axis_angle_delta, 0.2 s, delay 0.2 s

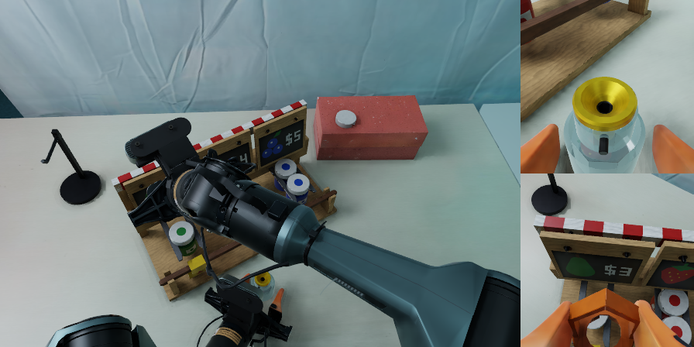R 329 65 256, 57 34 -74, 52 -85 1, 43. L 252 -64 20, 79 -44 -42, -48 -88 2, 65. Camera -13 -46 746, 59 -3 -80, -5 -100 0

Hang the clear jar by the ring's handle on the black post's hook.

right rotation: 0.12 0.86 -0.50 0.1; gripper: 0.0
left position: 0.0 0.0 0.0; rotation: 0.69 -0.43 -0.58 0.3; gripper: 2.4
